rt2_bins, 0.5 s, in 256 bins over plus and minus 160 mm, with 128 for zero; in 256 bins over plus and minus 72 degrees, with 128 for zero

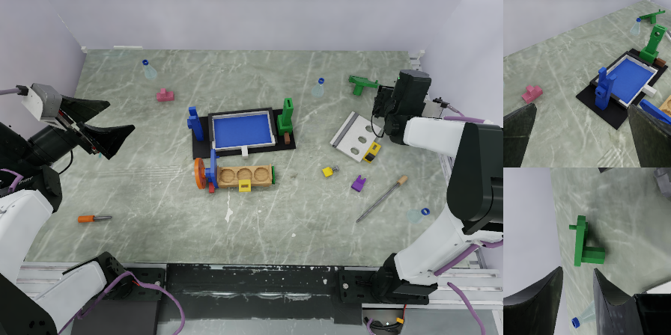R 506 -362 86, 77 -36 -53, -56 2 -83, 29. L 327 291 230, 76 -66 -3, -65 -76 5, 90. Camera 1 -1 720, 39 1 -92, 1 -100 0

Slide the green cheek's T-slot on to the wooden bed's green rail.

0 129 128 110 128 134 128 173 128 129 128 128 128 128 0
